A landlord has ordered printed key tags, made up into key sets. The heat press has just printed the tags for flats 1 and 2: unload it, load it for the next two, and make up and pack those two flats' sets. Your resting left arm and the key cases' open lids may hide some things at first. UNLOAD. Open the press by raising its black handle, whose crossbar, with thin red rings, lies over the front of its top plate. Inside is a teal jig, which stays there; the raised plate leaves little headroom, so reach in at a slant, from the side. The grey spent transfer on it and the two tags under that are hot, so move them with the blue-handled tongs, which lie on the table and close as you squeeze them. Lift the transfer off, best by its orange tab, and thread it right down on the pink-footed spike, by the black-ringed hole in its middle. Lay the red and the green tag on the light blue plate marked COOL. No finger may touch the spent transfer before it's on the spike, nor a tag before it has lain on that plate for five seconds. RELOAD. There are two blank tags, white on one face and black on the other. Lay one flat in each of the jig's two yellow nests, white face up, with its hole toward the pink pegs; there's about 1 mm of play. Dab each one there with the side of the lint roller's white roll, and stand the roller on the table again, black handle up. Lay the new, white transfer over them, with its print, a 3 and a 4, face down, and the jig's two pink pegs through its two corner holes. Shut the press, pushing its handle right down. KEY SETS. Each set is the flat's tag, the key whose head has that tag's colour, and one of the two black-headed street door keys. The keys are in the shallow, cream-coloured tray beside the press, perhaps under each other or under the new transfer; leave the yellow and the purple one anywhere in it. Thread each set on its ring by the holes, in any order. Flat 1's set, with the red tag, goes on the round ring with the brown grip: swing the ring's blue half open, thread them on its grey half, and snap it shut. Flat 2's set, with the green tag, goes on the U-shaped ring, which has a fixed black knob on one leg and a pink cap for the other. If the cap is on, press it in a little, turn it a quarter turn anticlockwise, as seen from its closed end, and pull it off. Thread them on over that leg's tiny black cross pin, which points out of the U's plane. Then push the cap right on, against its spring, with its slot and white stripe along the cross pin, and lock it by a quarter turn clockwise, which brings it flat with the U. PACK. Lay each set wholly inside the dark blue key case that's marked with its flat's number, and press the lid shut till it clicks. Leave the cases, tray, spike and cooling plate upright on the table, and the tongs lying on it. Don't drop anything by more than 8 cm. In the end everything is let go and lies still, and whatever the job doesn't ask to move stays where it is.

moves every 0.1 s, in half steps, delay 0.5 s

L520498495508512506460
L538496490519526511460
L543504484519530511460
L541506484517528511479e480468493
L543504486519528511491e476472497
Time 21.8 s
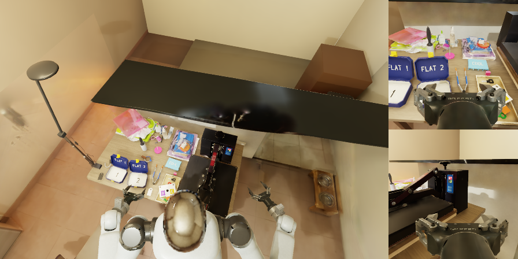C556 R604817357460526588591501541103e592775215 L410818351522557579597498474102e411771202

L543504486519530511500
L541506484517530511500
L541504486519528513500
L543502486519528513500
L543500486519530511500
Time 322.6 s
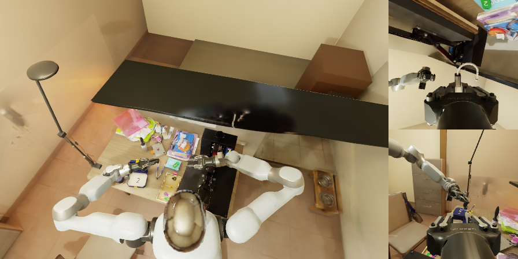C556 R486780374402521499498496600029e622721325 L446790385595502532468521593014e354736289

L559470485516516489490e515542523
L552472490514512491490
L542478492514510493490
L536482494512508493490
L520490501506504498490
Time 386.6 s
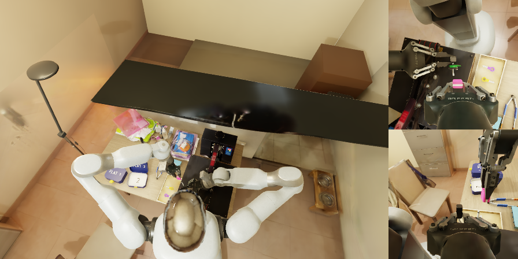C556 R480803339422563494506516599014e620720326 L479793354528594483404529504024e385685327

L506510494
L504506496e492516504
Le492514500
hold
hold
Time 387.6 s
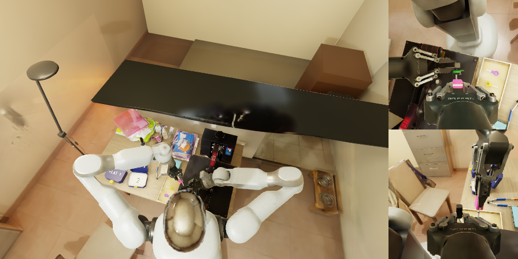C556 R480803339422563494506516599014e620720326 L482796351529594482405530504024e384690329

L502512498e496518506
L504512496e496518506
L506512496
L504512498
L502512498
L502510498
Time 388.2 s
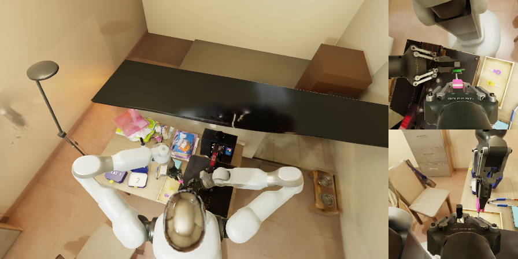C556 R480803339422563494506516599014e620720326 L482798351531593483405532503024e382693329

L502510498
L502510498
L500506498
Le496510500
Le496508500
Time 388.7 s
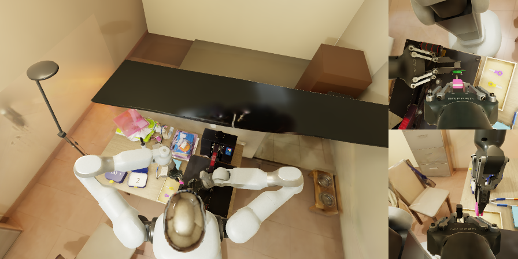C556 R480803339422563494506516599014e620720326 L483800350532593483405533503024e382696330

hold
hold
hold
L500502500
L500504500
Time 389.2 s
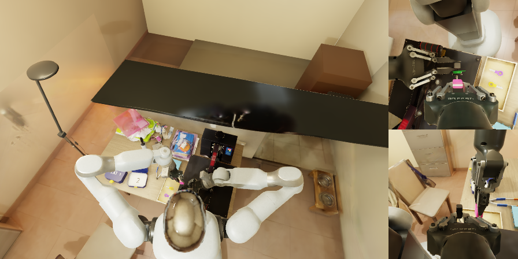C556 R480803339422563494506516599014e620720326 L483801350531593483405532503024e382697331

L500504500504514496490
L500502500510528494490
L500502500510532494490
L500502500510532494490
L500500500510530494490e486534501
L500500500512532493490e486536501
L502500500512532493490
L502500500510530494490
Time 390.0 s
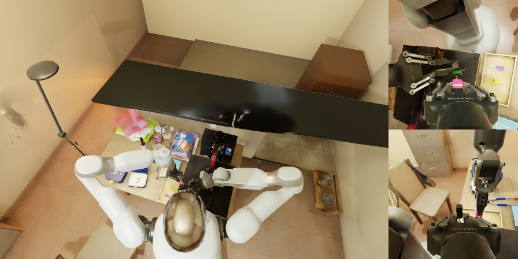C556 R481803339423563494506516598014e620720326 L483802350532593483408535518024e381699331

L498500498510532496490e581354484
R498496500 L496498500510532496490e563400485
R498496500 L498500500510530494490
L500500500510530494490
L500500500510532494490e508488498
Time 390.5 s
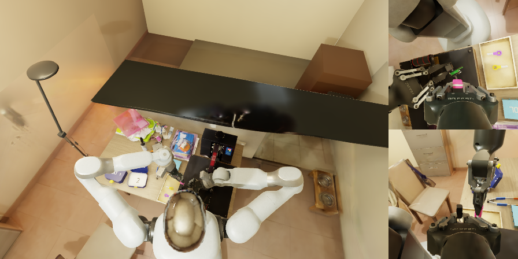C556 R481803339423563494506516598014e620720326 L484802350532593483419537546024e379701331

L500500500512532493490e508492500
L500500500512532493490
L502500500510532494490
L502500498510530494490e510490500
L502500498510530494490e522476497
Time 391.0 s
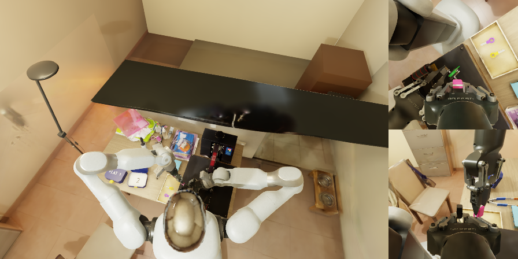C556 R481803339423563494506516598014e620720326 L483802350532593482442534574024e390681328

L502500498510532494490
L502500498510532494490
L502500500510532494490e524476497
L502500498510532494490e530470497
L502500500512532493490
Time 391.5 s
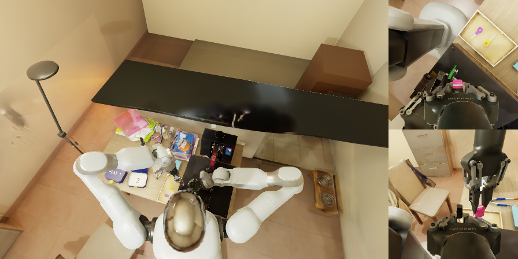C556 R481803339423563494506516598014e620720326 L483802350532593483469528591024e391680328

L502500498510532494490
L502496498506518496490
L500492500
L500494500
L502496498
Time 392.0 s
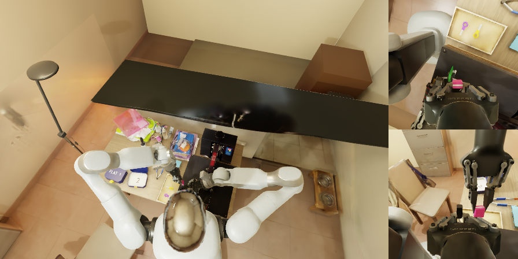C556 R481803339423563494506516598014e620720326 L483802350532593482497520598024e395675327

R502504500 L504498498500500500516
R502504500 L504498498498500500516
R504504500 L502498498498500500513
R504506498
R504506498
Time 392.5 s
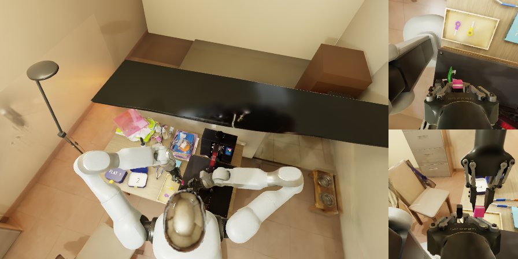C556 R480802339422562494505516599014e620720326 L483801350532593482511515598024e395675327

R502504498
R502504500
L496486504
L490472506
L488466511
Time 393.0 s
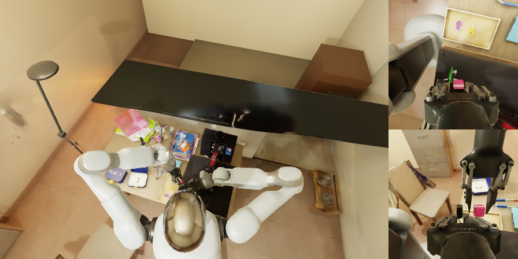C556 R480802339422562494505516599014e620720326 L483801350532593482511516598038e396675327

L486466511
L490480508
L496494506
hold
hold
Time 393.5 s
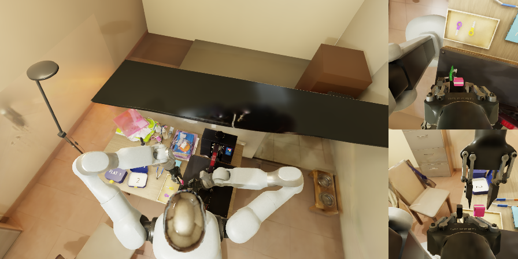C556 R480802339422563494505516599014e620720326 L482798350532593481511516598038e395674325

R498496504500504510490 L494498498499498484491
R494492508501506520490 L490494498497496470491
R496492508501506522490 L486494493492494464493
R496494510501506522490 L488494493492496464500
R496494510501506524490 L488496493494496466500
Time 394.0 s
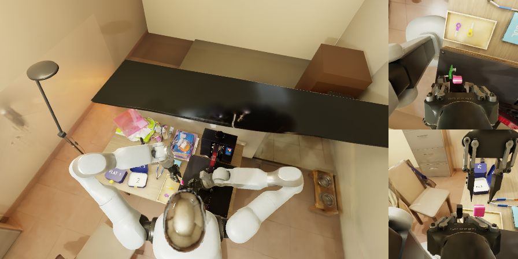C556 R480803339422563494505516599014e621720325 L481794351532593481511516598038e392673321

R496494510501506524490 L488494499494494466500
R496494510501506522490 L488492497494494464500
R498494508501506522490 L486494499494494464500
R498494508501506522490e507536486 L486494499494496466500
R498494510501506522490e504538490 L484494499494496466500
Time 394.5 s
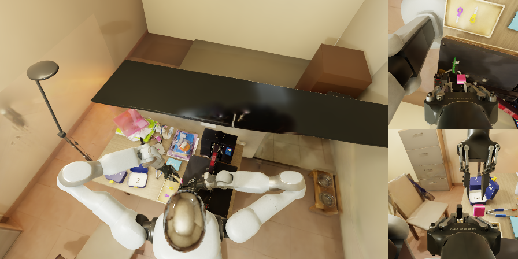C556 R479800341412548499507515599014e624726321 L479792351557580480513516598030e377684314

R497490512501506524490 L484494499494494466500e467568473
R499492512501506524490 L486494499494494466500e471566477
R498494510501504522490 L486492501494494464500
R496494508501504520490 L486492503495494468500
R496496506503504514490 L488500503497496482500
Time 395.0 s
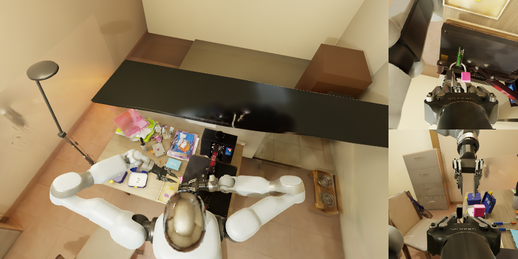C556 R478798343404528504508515599014e626733318 L476789349580556479515516598030e364700306

R498496506503504514490 L496500502500498494500
R498490508501504520490e496542494
R496492510501506522490e494554490
R499492512503506524490
R498496508501504514490
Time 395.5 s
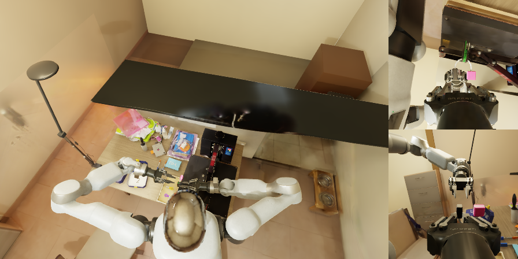C556 R477795345401508509510515598014e625740319 L473787349594529480515517597030e359713303

R498502502e498514496
R498496500
hold
R498496500
R498496500
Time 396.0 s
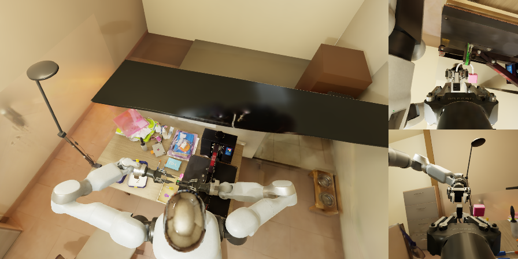C556 R477793347401491513511516598014e623749318 L472787349594528481515516597030e358714303

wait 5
L518506497
L530510495
L528508491
L522506493
L522506495e500508506
L520506493e500510504
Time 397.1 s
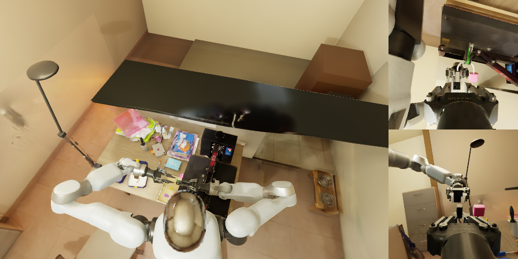C556 R477793348401490513512516598014e623751318 L473787349594528481515516598030e359714303

L514506495
L510506496
L510504496
L512504495
L514506495
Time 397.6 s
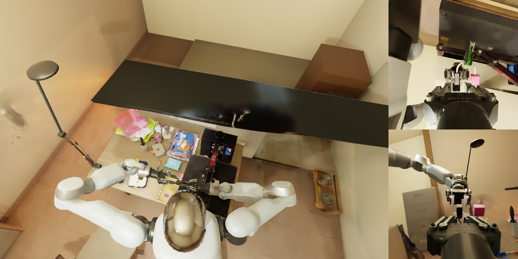C556 R476793348401490513512516598014e623751318 L479789348594527481515516598030e360714307

L510504494
L504504496e498504496
hold
L500502500500498500476
L498502500500498502476
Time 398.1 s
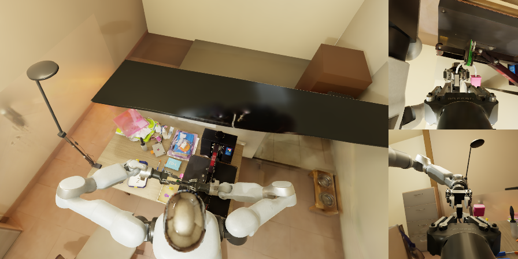C556 R476793348401490513512516598014e623751318 L482790348594527482514516598030e361715308

L498502498500500502484
L500502498500500500493
L500502500500500500493
L500502500500500500493
hold
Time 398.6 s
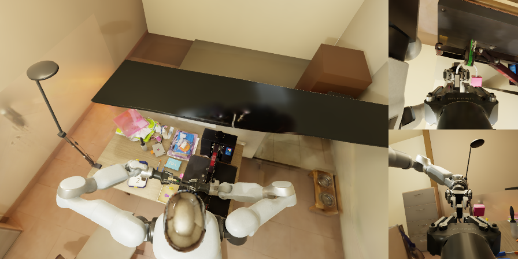C556 R476793348401490513512516598014e623751318 L483790347594527482514516598018e361716309

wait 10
R500500500502500500514 L476494505
R500500500502500500514 L452488508500500502490
R526506501500502500511 L437508521503498512490
R548510498e528502445 L441520523507500518490
R556516495e531504435 L445528522507500520490
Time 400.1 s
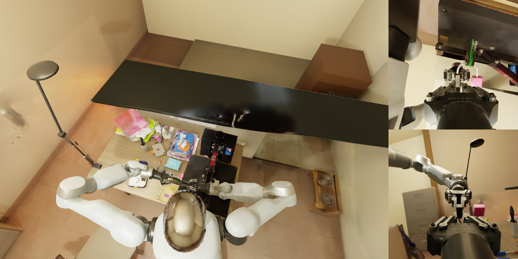C556 R476793348401490513512516598014e623751317 L483790347594527482514516598013e360716308

R556514497 L447534520507498522490e491510472
R532510499 L447534518507500522490e491512474
R510506502 L449530520507500522490
Re503512484 L449532522507500522490
Re503514480 L449534520507500522490
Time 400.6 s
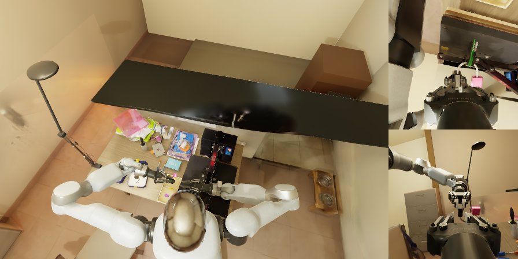C556 R481793346401489512511515598026e625751313 L472792349592535481514516598013e358716302

R502504500 L447536518507500524490
R500504498 L449534518507500522490
L451534518507500522490
L449536518505498522490e498508492
Re503514482 L449534518507500522490e498508492
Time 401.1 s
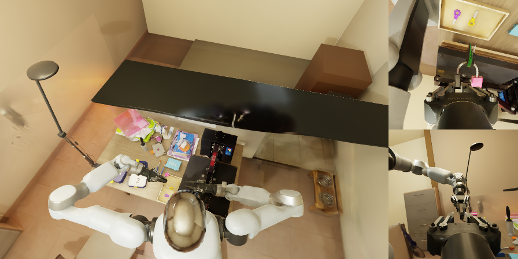C556 R487794346402489514512515598026e629750306 L457804353580557483512513599013e356716297

Re503516480 L449534518507500522490
L451532518507500522490
L449534518507500524490
L451536516505500524490
L451534516505500522490
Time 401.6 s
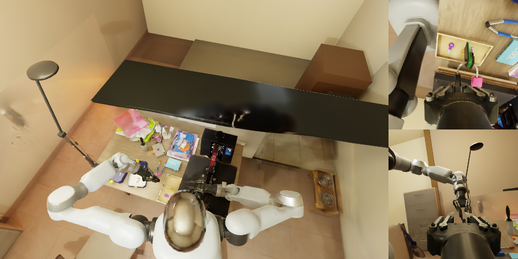C556 R487794346401489513512515598026e629751305 L442815357565575486510509599013e356716296

L449536516507500522490e500504504
Re501512484 L449536516507500524490e500504506
Re501514482 L457532514505500520490
L466524512505502516490
L470522509505502514490
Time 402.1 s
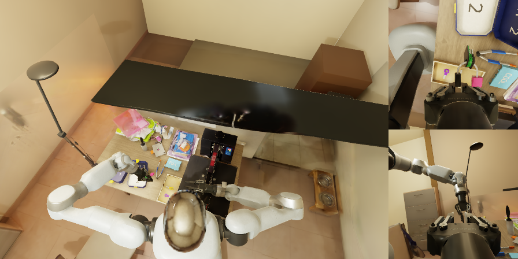C556 R487794346402489514512515598026e629753302 L428825361547588491509506599013e356715297

L484512505502500508490
L488508503500500506490
L486510507502500506490
Re501512486 L486510507502500506490
Re501512484 L488508503500500506490e511478518
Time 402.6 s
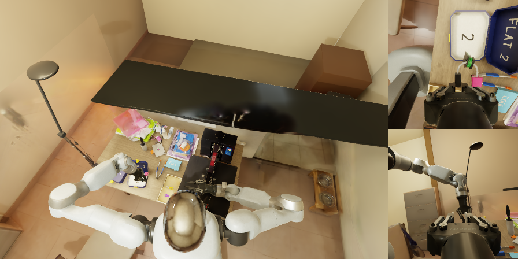C556 R487794346401489514512515598026e629755300 L416834365529596496509502600013e357715299

L490506504502500506490e511474520
L490504504
L494504500500500504490
L494504504
L496502504500500502490
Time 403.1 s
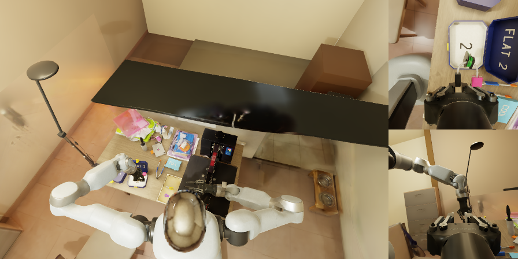C556 R487794346401489513512515598026e629755299 L412838366523597497509501600013e358714300

Le509484512
Re500508490 Le508484510
Re500508490
L504498502
L504498504
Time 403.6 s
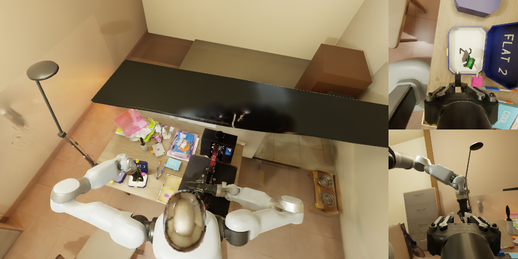C556 R487794346402489514512515598026e629756298 L409839366519598498509501600013e359711303

hold
hold
hold
hold
hold
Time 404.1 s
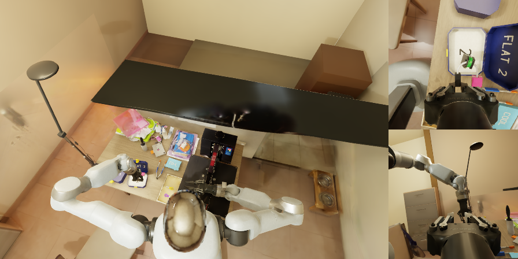C556 R487794346401489514512515598026e629757297 L409840367518598498509501600013e360709305

hold
hold
hold
hold
hold
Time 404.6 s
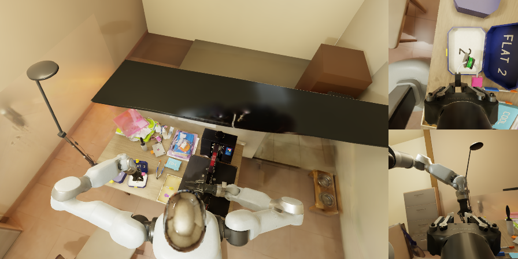C556 R487794346401489514512515598026e629757297 L409839367519598498509500600013e360709305

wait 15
L498520494
L496542490502502500490
L493550484
L493550486
L490536496e511496526
L486522503e513490523
L478512509
L474510507
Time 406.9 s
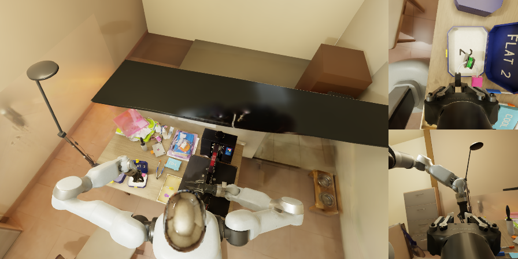C556 R487794346401489514512515598026e629757297 L409845366519598499509499600014e361710306

L474510507
L476514507
L478518501e511494518
L482518497e511492520
L486516493
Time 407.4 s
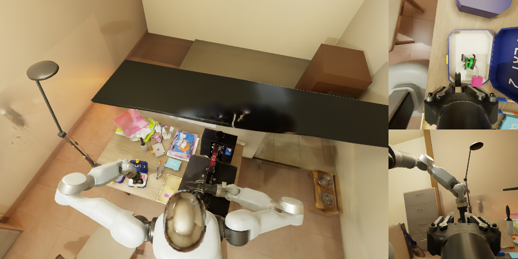C556 R487794346401489514512515598026e629757297 L406851366519598499510499600014e362711311

L494512492
L494508500
L494508504
L494510504
L494510504e509496514
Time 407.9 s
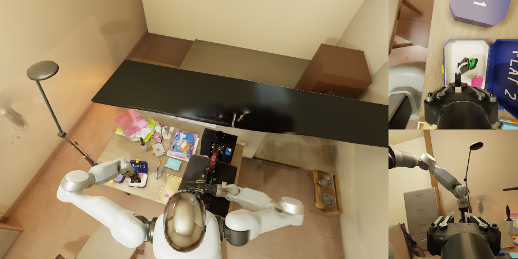C556 R487794346401489514512515598026e629757297 L401854369519598500510498600014e364710314

L496506502e509492512
L496502498
hold
L500500502502500500517
L500500500500500500517
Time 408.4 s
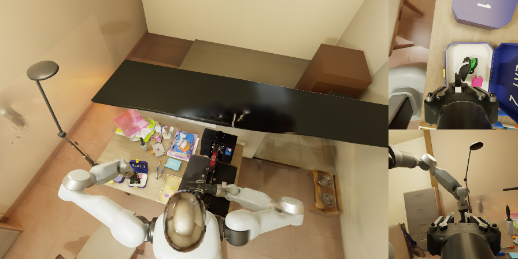C556 R487794346401489514512515598026e629757297 L399857368519598499510500600014e365711315

L500500498500500500513
hold
hold
hold
hold
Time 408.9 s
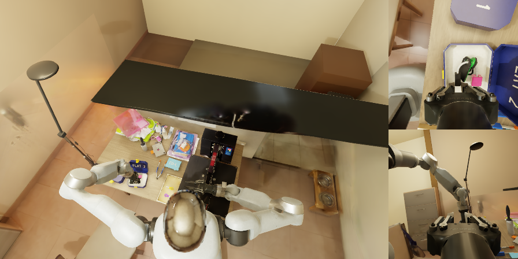C556 R487794346401489514512515598026e629757297 L399858369519598499509499600020e366710317

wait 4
L500472500
L500444498
L504434506500490498516
L506440506498482498516
L506462510498472498511
L507480512498466498500
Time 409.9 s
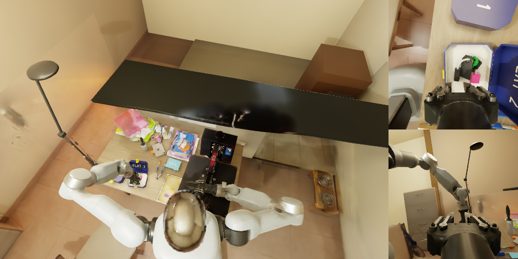C556 R487794346401489514512515598026e629757297 L399857368518598499509499600029e365710316

L505488512496464498500
L505486516498464498500
L503486518498466498500
L505486514498466498500
L505486518498464498500
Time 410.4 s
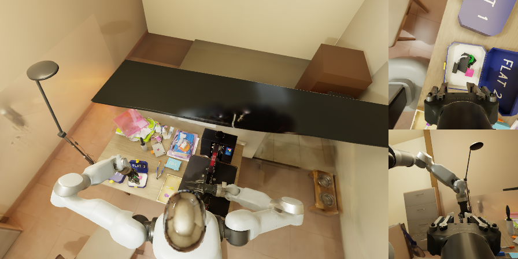C556 R487794346401489514512515598026e629757297 L399844370519598501493500600044e362706307

L507486514498464498500
L505486516498466498500
L507488514498466496500
L503488516498464498500
L503488512496464498500e504488506
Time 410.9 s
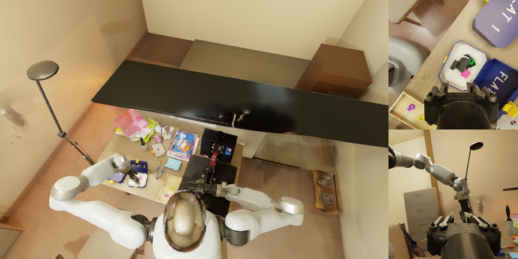C556 R487794346401489514512515598026e629757297 L399841373519598505460503591044e360707304

L507488514498466498500e509480512
L501488514498466500500
L503488512496466498500
L505486514496466498500e506488510
L503488516498464498500e511478516
